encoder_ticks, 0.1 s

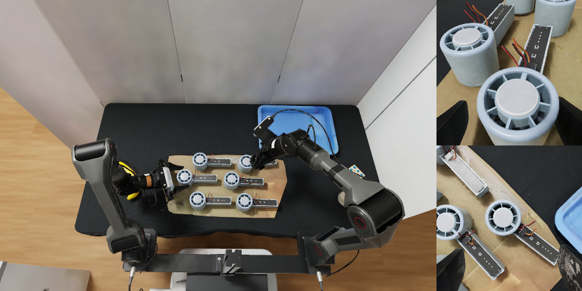R joints 30 88 -60 7 45 -21, 295 -113 171, 26 28 -92, 74 -68 0, 79. L joints 16 124 -25 84 -64 8, 253 174 38, 31 -84 -46, -94 -33 -4, 74. Camera -110 30 1013, 46 1 -89, 2 -100 0
2389,3046,1364,2128,2561,1804,79,2225,3456,1765,3000,1320,2137,74

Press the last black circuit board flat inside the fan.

2331,2962,1389,2114,2568,1843,80,2245,3390,1781,3049,1327,2068,75
